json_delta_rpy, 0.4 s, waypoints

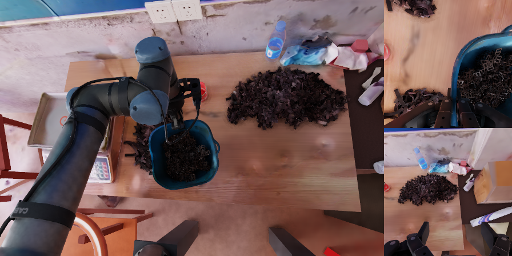R 379 -339 430, 48 -2 -88, -4 -100 0, 87. L 480 168 140, -32 -5 -95, -93 -17 33, 7. Camera 293 -4 851, 24 18 -95, 4 -98 -18

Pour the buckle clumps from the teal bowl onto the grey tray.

{"left": {"position": {"x": 23.3, "y": 119.7, "z": 54.2}, "rotation": {"roll": 3.8, "pitch": -3.7, "yaw": -10.1}, "grip": 0.00}}
